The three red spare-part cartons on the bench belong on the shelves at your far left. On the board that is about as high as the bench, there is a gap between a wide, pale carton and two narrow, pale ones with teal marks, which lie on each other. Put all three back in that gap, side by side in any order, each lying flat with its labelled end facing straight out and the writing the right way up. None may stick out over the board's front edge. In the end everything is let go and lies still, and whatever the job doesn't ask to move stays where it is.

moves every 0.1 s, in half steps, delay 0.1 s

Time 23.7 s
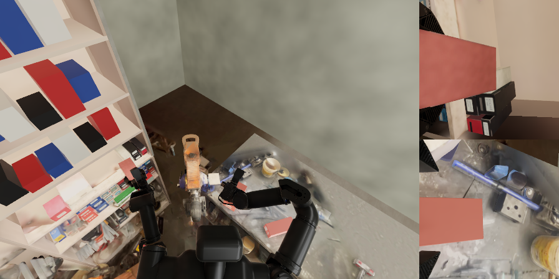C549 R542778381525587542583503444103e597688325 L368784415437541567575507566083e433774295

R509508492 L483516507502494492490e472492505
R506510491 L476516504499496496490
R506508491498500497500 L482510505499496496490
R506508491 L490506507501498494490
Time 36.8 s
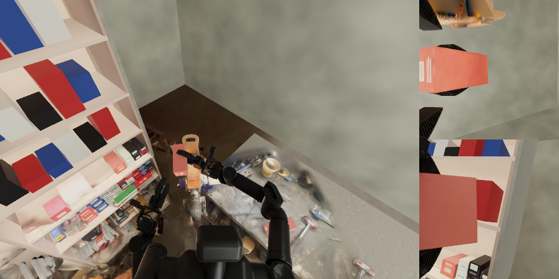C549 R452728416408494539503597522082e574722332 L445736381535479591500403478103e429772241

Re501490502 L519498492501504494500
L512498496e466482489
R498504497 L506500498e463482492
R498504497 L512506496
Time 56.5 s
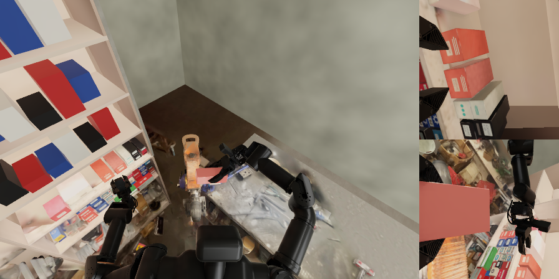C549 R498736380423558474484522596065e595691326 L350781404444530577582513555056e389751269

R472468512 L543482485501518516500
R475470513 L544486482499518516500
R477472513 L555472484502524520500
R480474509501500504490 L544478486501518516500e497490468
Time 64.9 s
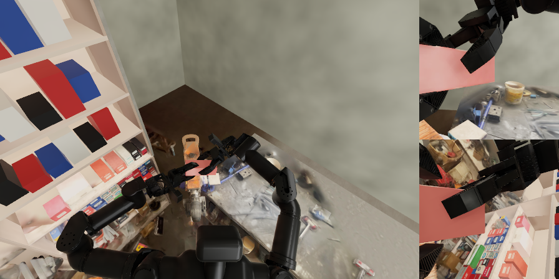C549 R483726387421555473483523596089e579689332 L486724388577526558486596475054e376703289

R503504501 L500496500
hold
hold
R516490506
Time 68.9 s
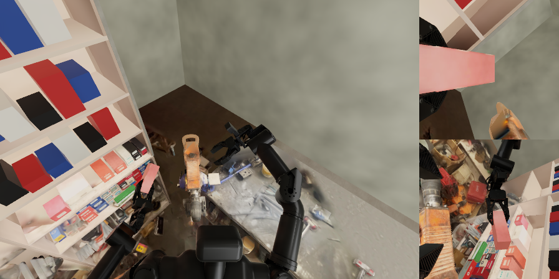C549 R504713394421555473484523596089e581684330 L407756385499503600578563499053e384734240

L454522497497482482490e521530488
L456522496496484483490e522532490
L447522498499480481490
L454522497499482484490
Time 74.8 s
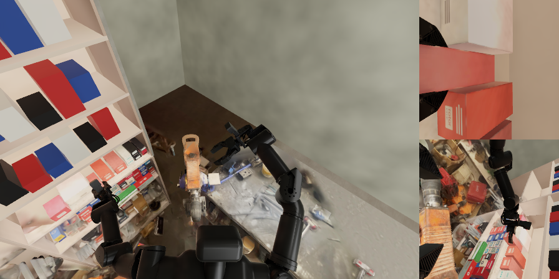C549 R504713394421555473484523596089e581684330 L309801401434547559567501574054e395754291

L502500503502500499518
L505514497498500497507
L507518495
L507518495
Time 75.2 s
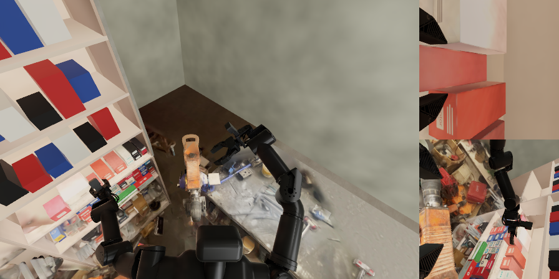C549 R504713394421555473484523596089e581684330 L308799402434545560567500574072e395753292

L505514497
L503510498
L503508498
L502504499
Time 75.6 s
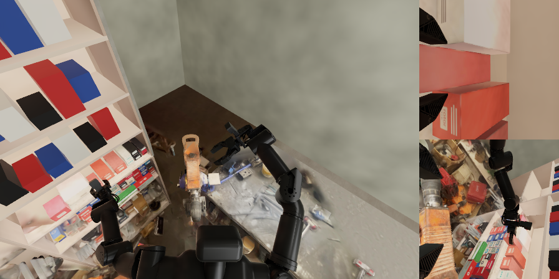C549 R504713394421555473484523596089e581684330 L308800401434546559567500575072e395754291

L522504480
L543504460
L554508448
L553512444
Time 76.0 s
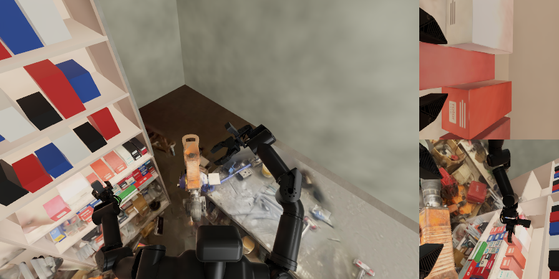C549 R504713394421555473484523596089e581684330 L314800397434546559566499575072e396757284

L555510445
L553510444
L532508466498502501460
L510506483498500501460
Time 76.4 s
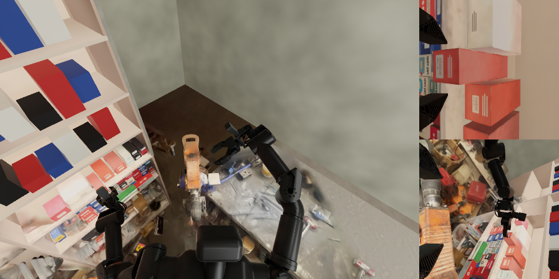C549 R504713394421555473484523596089e581684330 L324801388434547559567500574069e399762272

L499500496500500500460
L497498499500500500478
L497498499500500500490
hold
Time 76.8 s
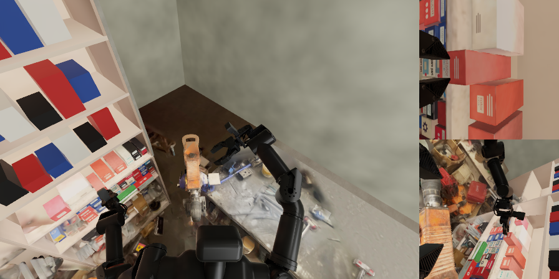C549 R504713394421555473484523596089e581684330 L325802387434547559567500574027e399762270

hold
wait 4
L491500508
L483500517
L475498524
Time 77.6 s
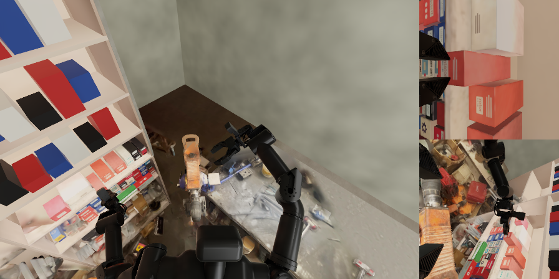C549 R504713394421555473484523596089e581684330 L324802387434547559567500574025e399762271

L472496527
L471496528e500494542
L471496528e501494543
L473496531
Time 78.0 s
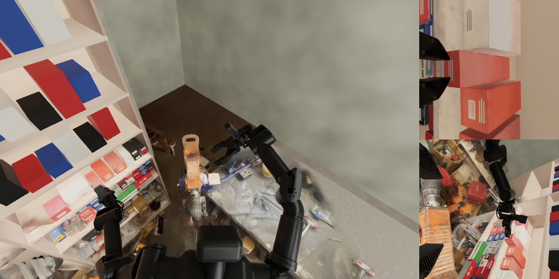C549 R504713394421555473484523596089e581684330 L318802392434547559567501574025e398760278

L471496532
L468492532
L470492530
L470490530
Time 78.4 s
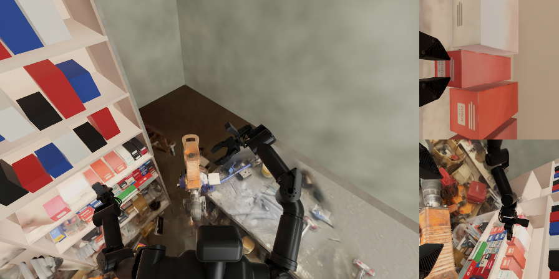C549 R504713394421555473484523596089e581684330 L313803397435548559567500574025e397757286

L470492530
L503470501
L537452469
L554442451501502502539
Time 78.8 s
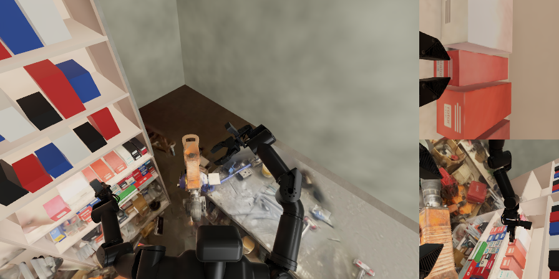C549 R504713394421555473484523596089e581684330 L311798400434547559566499575025e396755288

L555448442498502501539
L552438445498500501540
L553436446498500501540e518522449
L532462468498500501540e515518473
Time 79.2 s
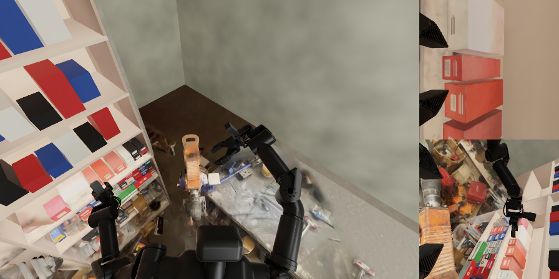C549 R504713394421555473484523596089e581684330 L322785390434547559567500574068e396759275

L509490489500500500530
L501504497500500500516
L501502497500500500506
hold
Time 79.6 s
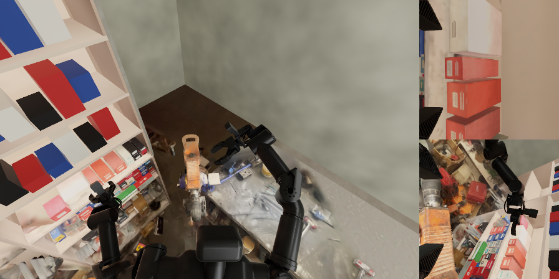C549 R504713394421555473484523596089e581684330 L324782387434547559567500574103e398760272

hold
hold
hold
hold
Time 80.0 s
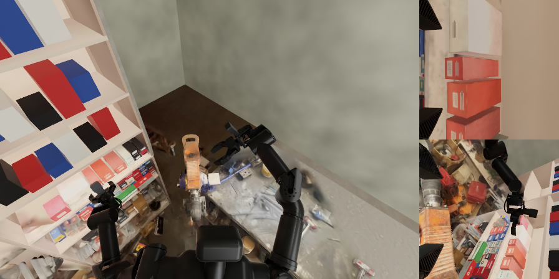C549 R504713394421555473484523596089e581684330 L325782387434547559567500574104e398761272

hold
hold
hold
hold
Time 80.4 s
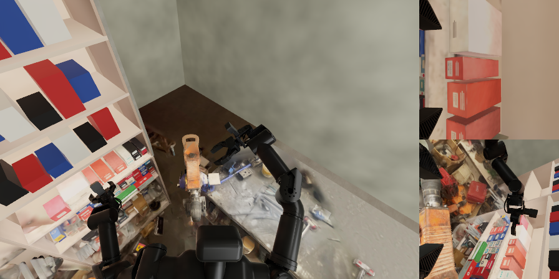C549 R504713394421555473484523596089e581684330 L325782387434547559567500574104e398761272

hold
hold
hold
hold
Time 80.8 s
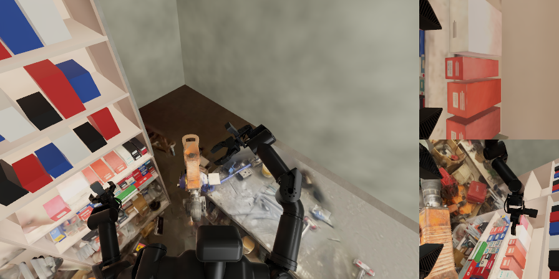C549 R504713394421555473484523596089e581684330 L325782387434547559567500574104e398761272

hold
hold
hold
hold
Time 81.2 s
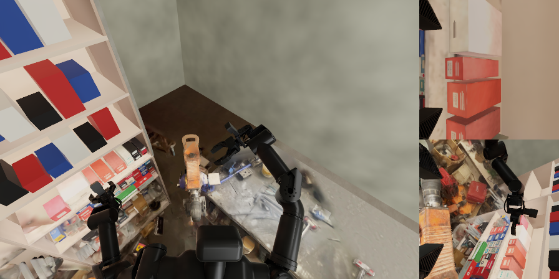C549 R504713394421555473484523596089e581684330 L325782387434547559567500574104e398761272

done
